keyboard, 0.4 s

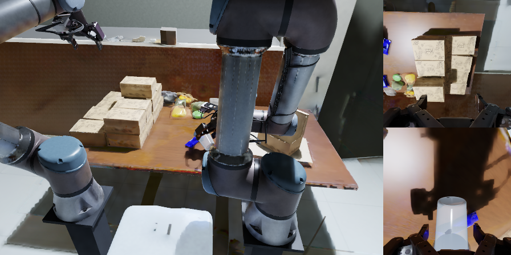R 59 602 876, -44 84 33, -84 -25 -48, 81. L -382 229 916, 6 89 46, -99 1 10, 87. Camera 643, 0 53 85, 100 0 0

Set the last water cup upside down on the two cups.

R> r1 x51
